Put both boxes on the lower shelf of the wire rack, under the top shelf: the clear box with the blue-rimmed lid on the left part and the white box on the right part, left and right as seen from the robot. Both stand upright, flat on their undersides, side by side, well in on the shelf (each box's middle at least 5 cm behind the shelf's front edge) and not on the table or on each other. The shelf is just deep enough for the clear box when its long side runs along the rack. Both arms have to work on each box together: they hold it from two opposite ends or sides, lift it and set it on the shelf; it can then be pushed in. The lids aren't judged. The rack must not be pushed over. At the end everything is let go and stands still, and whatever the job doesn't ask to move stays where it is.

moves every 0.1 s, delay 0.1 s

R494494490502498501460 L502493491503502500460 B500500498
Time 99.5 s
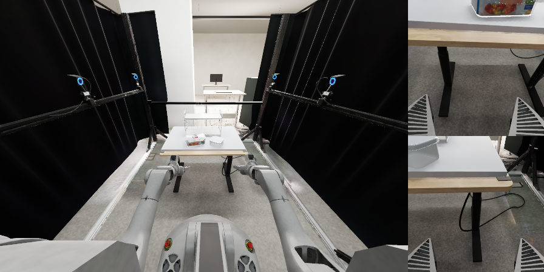C529 R573656413506562578600497495119e555601264 L456659411504563577600498497119e440601264 E500530

R488489481505496501460 L504487482505504499460
R479484466507492502460 L506481468508506499460
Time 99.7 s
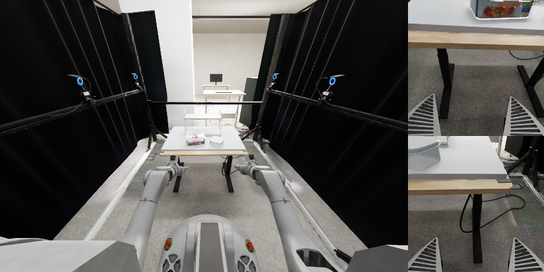C529 R572653410504559581600497497074e556602259 L457656409506561579600497495075e439602259 E500530

R473481457509490502460 L507477460510508499460
R472479452510490502460 L507476455510508499460
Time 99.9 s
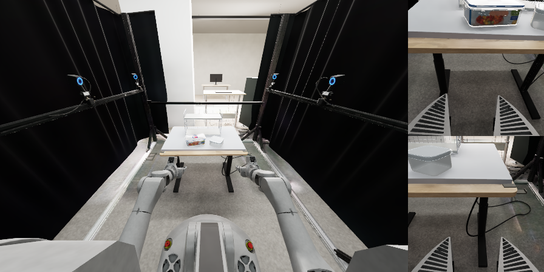C529 R567648403497553584600499504042e558604248 L459650402511554583599497489044e436602249 E500530

R471480451510489503460 L506477454510508499460
R470480451509489503474 L508476454510509498473
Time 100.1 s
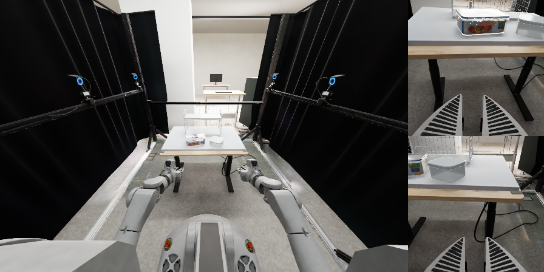C529 R562644396492548587600500509017e559604239 L460646396515549586599497485018e433602240 E500530

R473480451509490502494 L508476453510509499491
R475479451510490502500 L508476454511509499500
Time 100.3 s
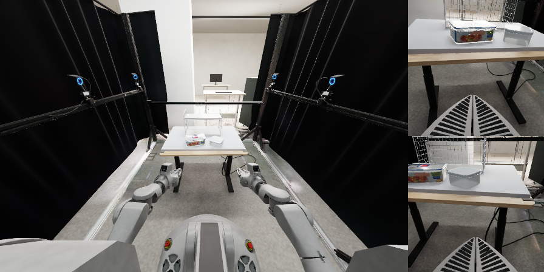C529 R556639388485542589599501517000e561602227 L461640387520543588598497479000e430599228 E500530

R475479451510490502500 L509476454511509499500
R479483458508492502500 L507480460508507499500
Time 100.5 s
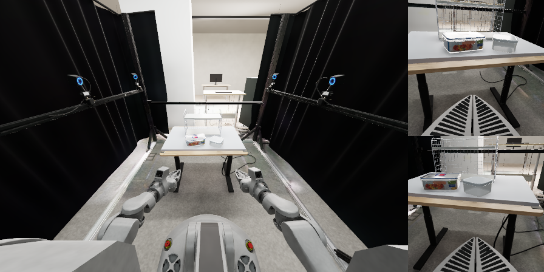C529 R549633376476533591597500526000e564598214 L463633377528533590596499471000e427594216 E500530

R482486465506493502500 L507484467506506499500
R489490476504495501500 L505489477505504499500
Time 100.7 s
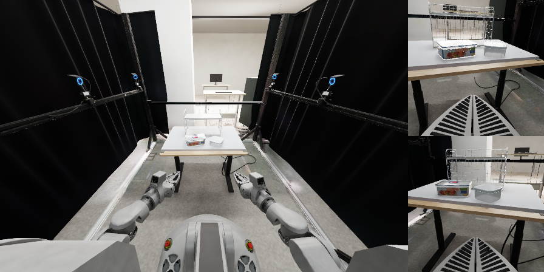C529 R545630370471529591595500530000e565595207 L464630370532529590594499467000e426591209 E500530

R493493483503497501500 L503492484504503499500
R497496491 L501497492
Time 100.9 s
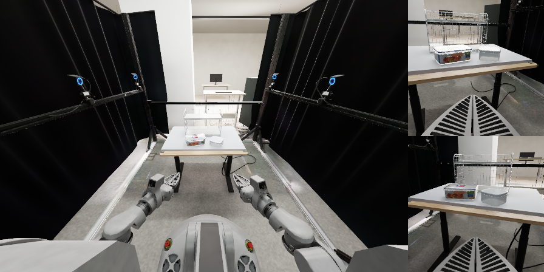C529 R543628367469527591595500532000e565593204 L465628367534526591594500465000e425589206 E500530

R500499496 L500501496
hold
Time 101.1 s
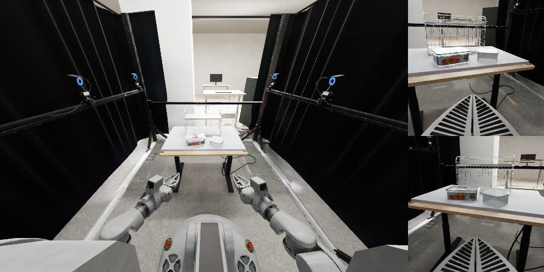C529 R543628366468526591595500533000e566593203 L465628367534525591594500465000e425588206 E500530

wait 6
B505501500
B510501500
B515502500
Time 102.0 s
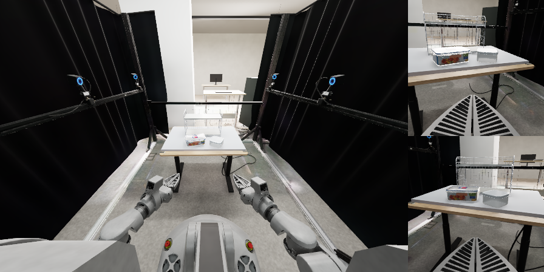C529 R543628366468526591594500533000e566593203 L465628366534525590594500465000e425588206 E500530

B519502500
B521502500
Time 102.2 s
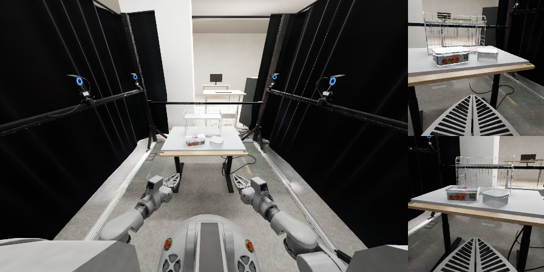C529 R543628366468526591594500533000e566593203 L465628367534525590594500465000e425588206 E500530

B522503500
B522503500
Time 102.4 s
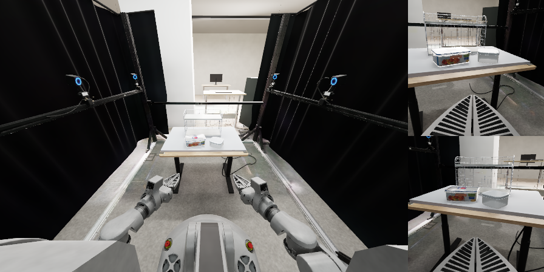C529 R539625369469526591595500532000e560590206 L460625370535525590593500464000e420585210 E500530

B522504500
B522504500
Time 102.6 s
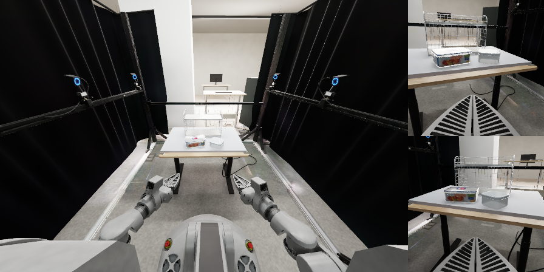C530 R545632366468526591594500533000e567596203 L466632367534525590594500465000e426592206 E500530

B522504500
B522503500
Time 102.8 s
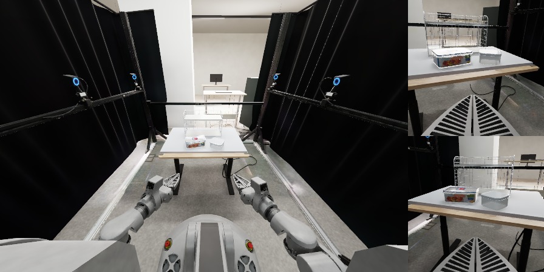C529 R544630364469526592595500532000e565594201 L465629365535525590593500464000e425590205 E500530

B522503500
B522503500
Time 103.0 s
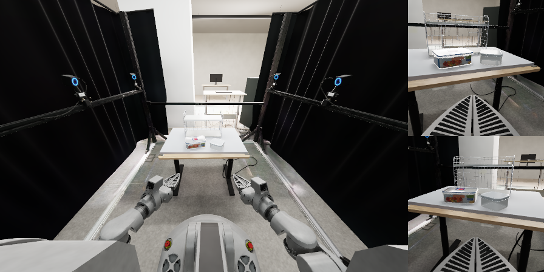C530 R541631369468526591594500533000e563595206 L462630369534525590594500465000e423591208 E500530

B522503500
B522504500
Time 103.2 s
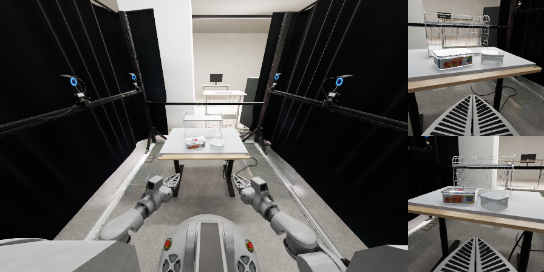C529 R544630366468526591594500533000e566595203 L465630367534525590594500465000e426590206 E500530

B522504500
B522504500
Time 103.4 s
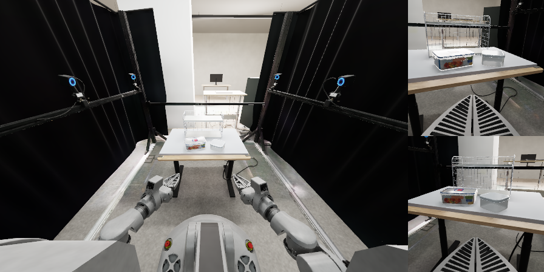C530 R543630366469526591595500532000e564595203 L464630367535525590593500464000e424590207 E500530

B522504500
B523503500
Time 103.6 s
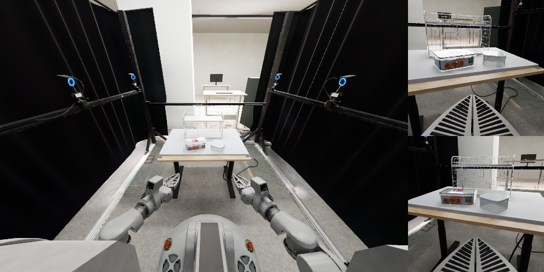C529 R544630366469526591595500532000e565594203 L465629367535525590593500464000e425590206 E500530

B523503500
B523503500
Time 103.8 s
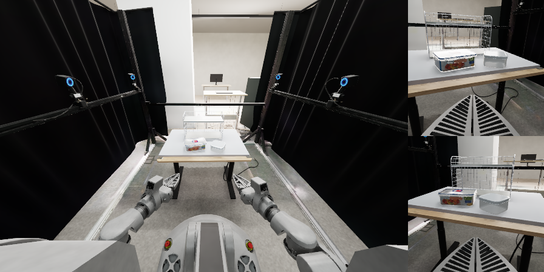C529 R540631367469526591595500532000e561596204 L461631368535525590593500464000e421592207 E500530

B522503500
B522504500
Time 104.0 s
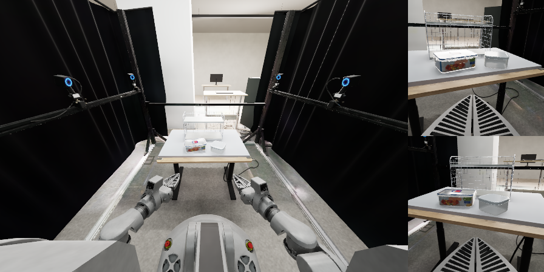C529 R544629371469526592595500532000e565593208 L465629372535525590593500464000e425589212 E500530

B522504500
B522504500
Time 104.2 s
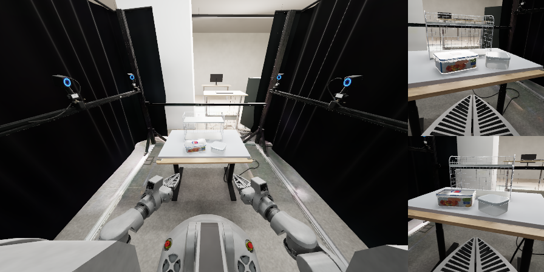C530 R543631365469526592595500532000e563595202 L464630366535525590593500464000e423591206 E500530

B522504500
B522503500
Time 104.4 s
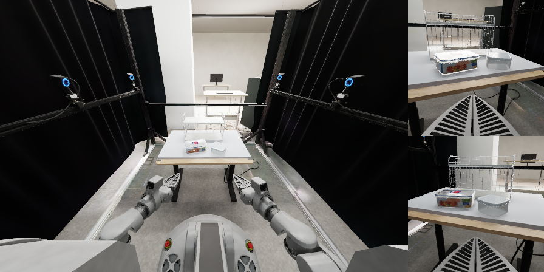C530 R544630364469526591595500532000e566594202 L465630365535525590593500464000e425590205 E500530

B522503500
B522503500
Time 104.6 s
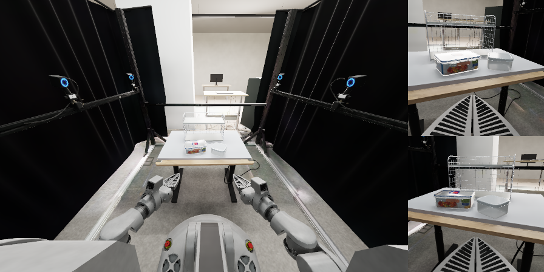C529 R543631364469526591595500532000e564595201 L464631365535525590593500464000e424591204 E500530

B522504500
B522504500
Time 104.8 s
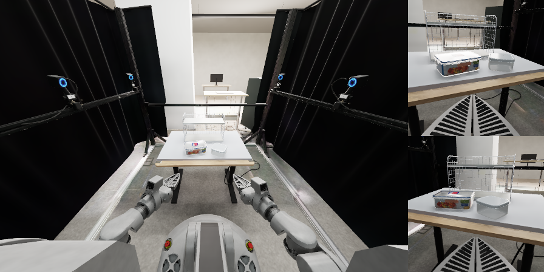C529 R543630365469526591595500532000e564595202 L464630366535525590593500464000e424590205 E500530

B522504500
B522504500
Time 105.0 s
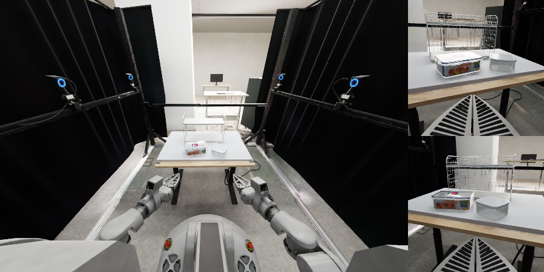C529 R543627366469526591595500532000e564592203 L465627368535525590593500464000e424588207 E500530

B522503500
B522503500
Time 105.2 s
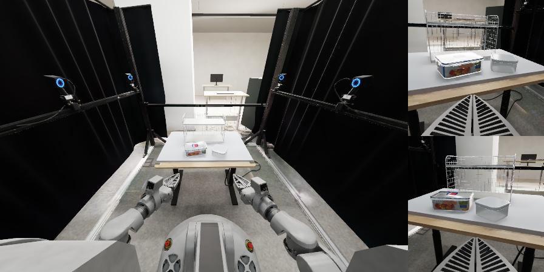C529 R543630366469526591595500532000e565594203 L465629367535525590593500464000e425590206 E500530

B522503500
B522503500
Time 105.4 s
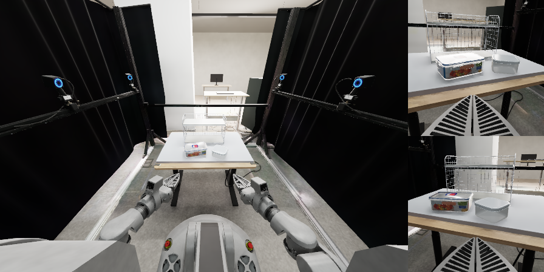C529 R547627366469526591595500532000e568592203 L468627367535525590593500464000e427588207 E500530

B522504500
B522504500
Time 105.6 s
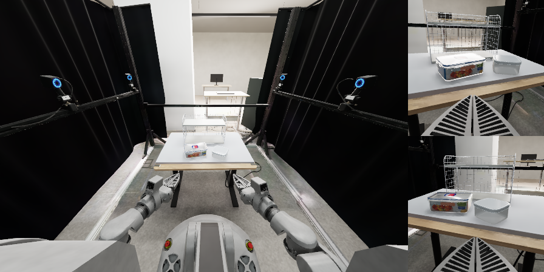C529 R539630367469526591595500532000e560594204 L460630368535525590593500464000e420590208 E500530

B522504500
B522504500
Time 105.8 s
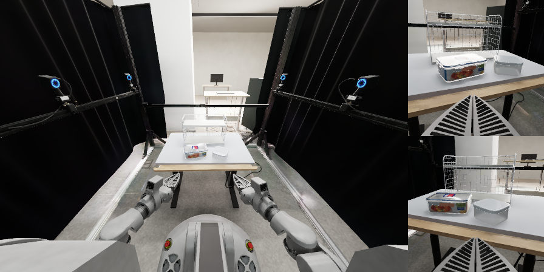C530 R538631368468526591595500533000e560595205 L459630369534525590593500465000e420591208 E500530

B523503500
B523503500
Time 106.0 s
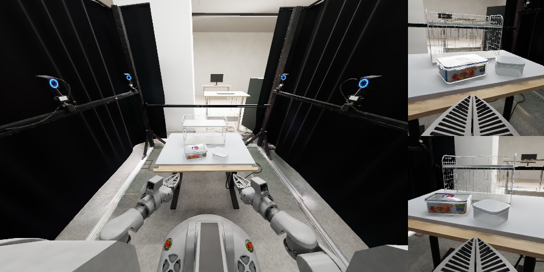C529 R542630366468526591594500533000e565594203 L463630367534525590594500465000e424590206 E500530

B523503500
B522503500
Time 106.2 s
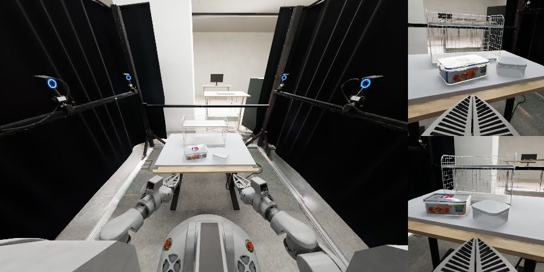C530 R543631366469526592595500532000e564595203 L465631368535525590593500464000e424591207 E500530

B522504500
B522504500
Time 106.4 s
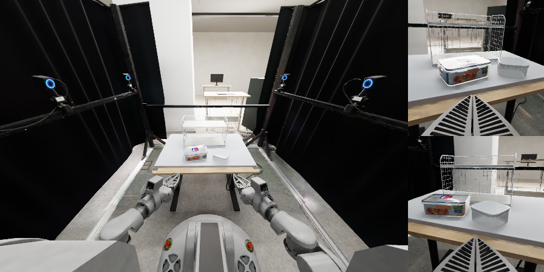C529 R544629366469526591595500532000e565593203 L465628367535525590593500464000e425589207 E500530

B522504500
B522504500
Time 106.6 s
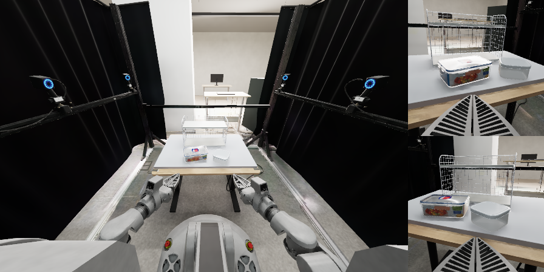C530 R542631366468526591594500533000e564596203 L463631366534525590594500465000e424591205 E500530

B522504500
B522503500
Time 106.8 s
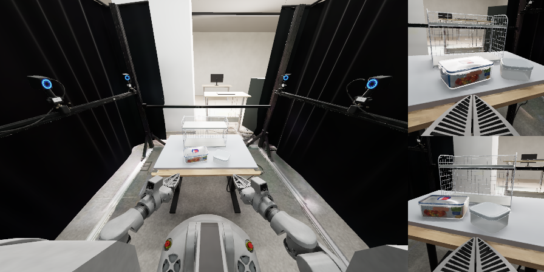C529 R541632366469526591595500532000e562596203 L462632367535525590593500464000e421592206 E500530

B522503500
B522503500
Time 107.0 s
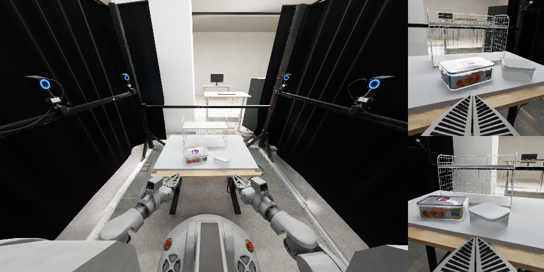C529 R542629366468526591594500533000e565594204 L463629367534525591594500465000e424589206 E500530

B522503500
B522504500
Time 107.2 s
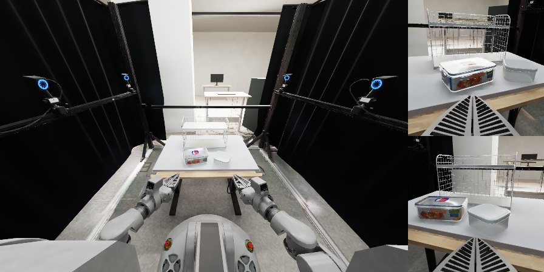C530 R545632364468526591594500533000e569596201 L467631364534525591594500465000e428592203 E500530

B522504500
B522504500
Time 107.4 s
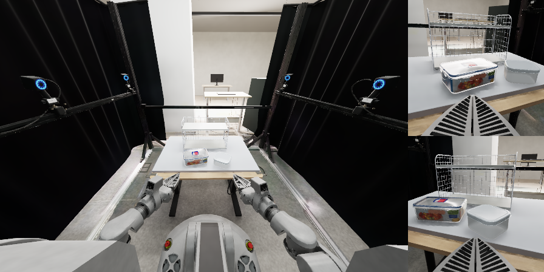C529 R542630369469526592595500532000e563595206 L464630370535525590593500464000e423591210 E500530

B522504500
B522503500
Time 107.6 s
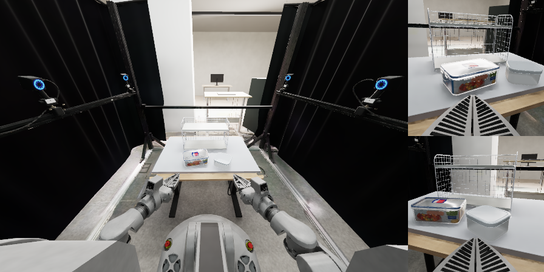C530 R544629363469526591595500532000e565593200 L465628364535525590593500464000e424589204 E500530

B522503500
B522503500
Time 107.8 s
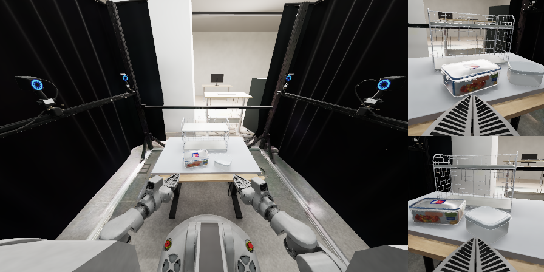C530 R544632365469526591595500532000e566596202 L465632366535525590593500464000e425592205 E500530

B522504500
B522504500
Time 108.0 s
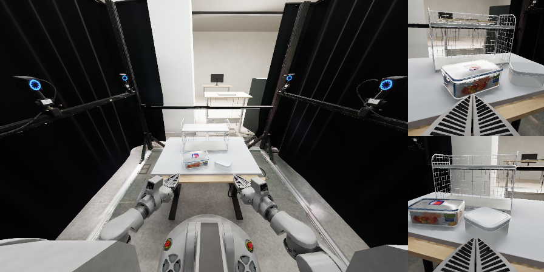C530 R542632363469526591595500533000e564597200 L463632364535525590593500464000e423592203 E500530

B522504500
B522504500
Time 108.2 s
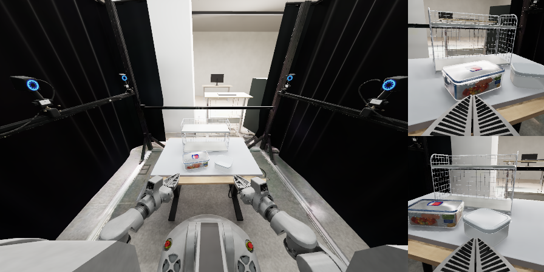C529 R538631363469526591595500532000e559595200 L459631364535525590593500464000e419591203 E500530

B523503500
B523503500
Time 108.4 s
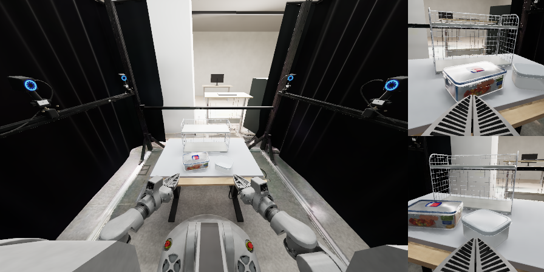C530 R542628368469526591595500533000e564592205 L463628369534525590593500464000e423588208 E500530

B523503500
B522503500
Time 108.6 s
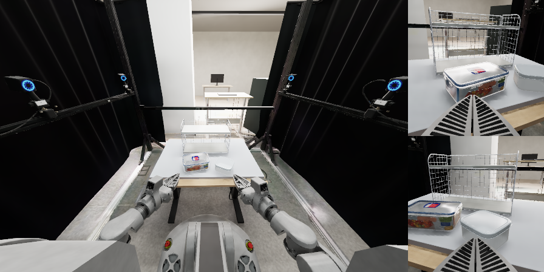C529 R540626371469526591595500532000e562591208 L461626372535525590593500464000e421586211 E500530

B522504500
B522504500
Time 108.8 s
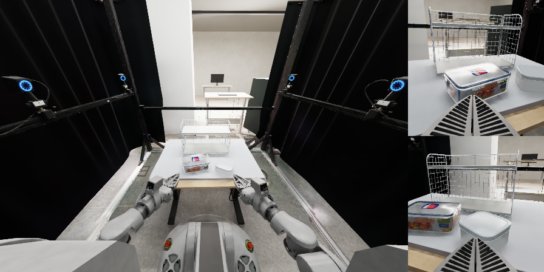C529 R547632369468526591595500533000e569596206 L468631370534525590593500465000e428592209 E500530

B522504500
B522504500
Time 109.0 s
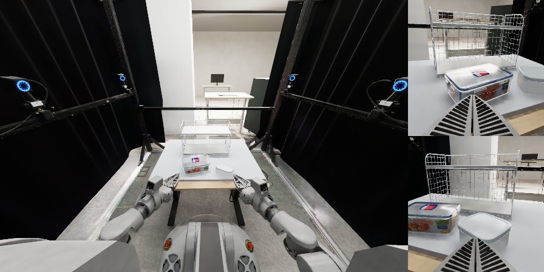C530 R545634364469526592595500532000e566599201 L466634365535525590593500464000e425594205 E500530

B522503500
B522503500
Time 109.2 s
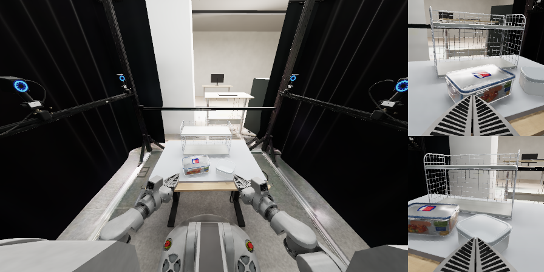C529 R541625362469526591595500532000e562589199 L462625364535525590593500464000e421585203 E500530

B517503500
B512503500
